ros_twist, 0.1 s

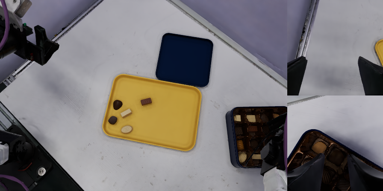R 606 -245 68, 76 -23 -60, -28 -96 0, 38. L 293 421 223, 84 17 -51, 20 -98 0, 86. Camera 247 -6 762, 19 20 -96, 68 -73 -2

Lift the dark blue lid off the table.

right_twist: {linear: {x: -0.004, y: 0.002, z: 0.086}, angular: {x: 0.01, y: -0.09, z: 0.00}}
right_gripper: {position: 0.038}
left_twist: {linear: {x: 0.000, y: 0.000, z: 0.000}, angular: {x: 0.00, y: 0.00, z: 0.00}}
left_gripper: {position: 0.086}
